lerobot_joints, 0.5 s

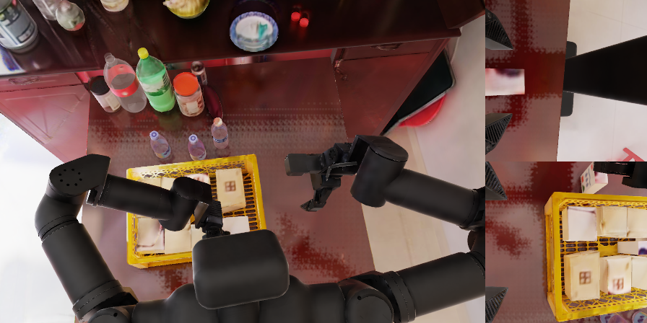R joints 73 -101 -83 -144 -45 58 55, 312 -189 305, 0 34 -94, 100 0 0, 96. L joints 82 149 54 -128 13 -1 -58, 117 46 160, -50 -3 -87, -7 100 0, 75. Camera 17 -20 1313, 37 -2 -93, -9 -100 -2
{"right_j1.pos": 72.6, "right_j2.pos": -100.7, "right_j3.pos": -82.9, "right_j4.pos": -144.2, "right_j5.pos": -45.3, "right_j6.pos": 57.9, "right_j7.pos": 55.0, "right_grip.pos": 93, "left_j1.pos": 82.4, "left_j2.pos": 149.1, "left_j3.pos": 53.6, "left_j4.pos": -128.4, "left_j5.pos": 12.5, "left_j6.pos": -0.7, "left_j7.pos": -58.0, "left_grip.pos": 72}

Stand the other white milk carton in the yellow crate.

{"right_j1.pos": 72.6, "right_j2.pos": -100.7, "right_j3.pos": -82.9, "right_j4.pos": -144.2, "right_j5.pos": -45.3, "right_j6.pos": 57.9, "right_j7.pos": 55.0, "right_grip.pos": 93, "left_j1.pos": 85.6, "left_j2.pos": 150.5, "left_j3.pos": 51.7, "left_j4.pos": -124.9, "left_j5.pos": 9.6, "left_j6.pos": -1.3, "left_j7.pos": -56.0, "left_grip.pos": 68}
